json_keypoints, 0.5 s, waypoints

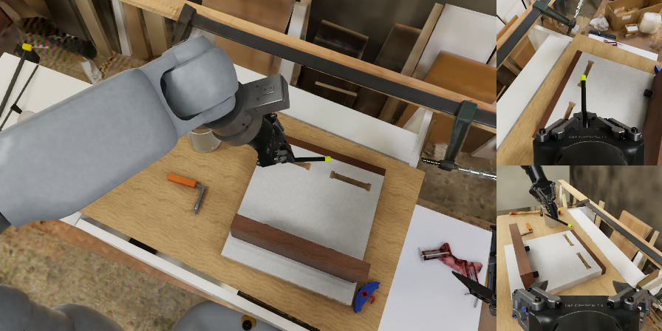R 400 -264 575, 31 76 -57, 92 -38 0, 102. L 444 55 527, 24 -44 -87, -89 -45 -2, 7. Camera 167 18 1161, 34 15 -93, 42 -91 0
{"right": {"points": [361.8, -354.9, 642.8, 343.3, -240.5, 574.5, 455.9, -286.9, 574.8]}, "left": {"points": [415.3, 107.6, 631.3, 432.2, 48.7, 527.2, 456.5, 61.1, 527.7]}}

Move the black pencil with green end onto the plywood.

{"right": {"points": [361.6, -354.7, 642.5, 343.0, -240.2, 574.2, 455.6, -286.5, 574.5]}, "left": {"points": [358.2, 157.1, 657.8, 377.7, 100.5, 553.4, 396.4, 107.6, 554.9]}}
